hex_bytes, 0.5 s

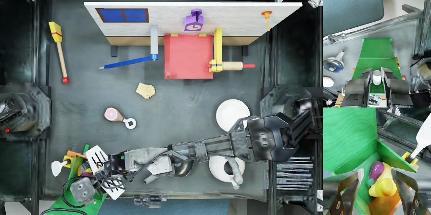R -202 721 -199, -67 64 -37, -50 -2 87, 47. L -232 643 -300, 10 92 37, -96 0 27, 16. Camera 868, 2 100 2, 100 -2 0

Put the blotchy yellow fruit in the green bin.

90280162F7E07AE80E4168008008008078037FECA3
